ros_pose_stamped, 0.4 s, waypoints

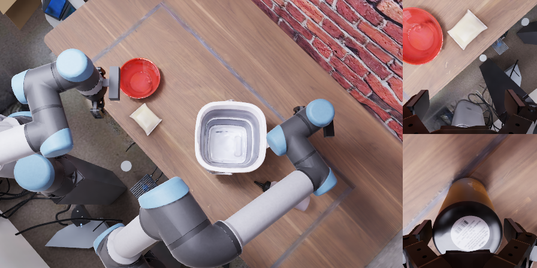R 723 -242 148, 0 0 -100, -67 -74 0, 85. L 324 246 304, -1 -1 -100, -68 -73 2, 85. Camera 316 -197 1465, 12 13 -98, 72 -69 0
right_pose: {position: {x: 0.7231, y: -0.2419, z: 0.1476}, orientation: {x: 0.934, y: -0.358, z: -0.001, w: 0.001}}
right_gripper: {position: 0.0846}
left_pose: {position: {x: 0.3235, y: 0.2459, z: 0.3039}, orientation: {x: 0.930, y: -0.366, z: -0.002, w: 0.008}}
left_gripper: {position: 0.0850}

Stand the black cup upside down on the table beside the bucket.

right_pose: {position: {x: 0.7239, y: -0.2419, z: 0.2196}, orientation: {x: 0.934, y: -0.358, z: 0.001, w: 0.001}}
right_gripper: {position: 0.0848}
left_pose: {position: {x: 0.3235, y: 0.2459, z: 0.3038}, orientation: {x: 0.930, y: -0.366, z: -0.002, w: 0.008}}
